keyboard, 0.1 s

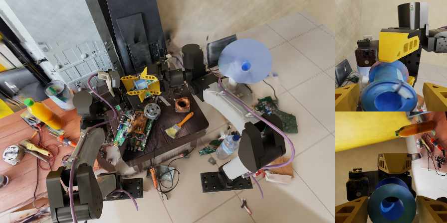R -86 527 400, -99 12 -9, 14 98 -17, 48. L -108 529 385, 90 -10 43, 40 -23 -89, 65. Camera 843, -1 88 47, 100 2 0

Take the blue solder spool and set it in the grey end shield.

R> d7 f6 w9 i2 e1 l2 x42 L> a4 f1 s2
